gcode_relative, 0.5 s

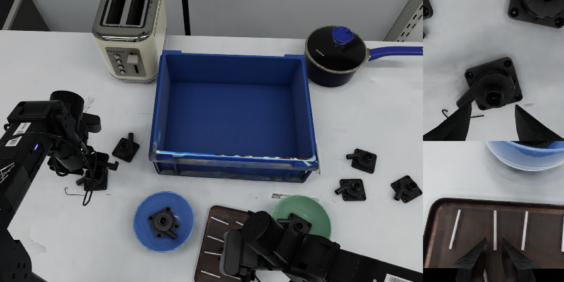R 143 8 17, 8 62 -78, 99 -13 0, 15. L 309 322 53, -1 1 -100, -20 -98 -1, 38. Camera 41 32 776, 44 1 -90, 3 -100 0

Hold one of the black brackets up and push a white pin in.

T1 G91 G1 X1.2 Y5.0 Z-8.4 A0.0 B0.0 C0.0 S14.3
T2 G91 G1 X0.6 Y-1.1 Z-14.5 A0.0 B-0.1 C0.0 S38.0
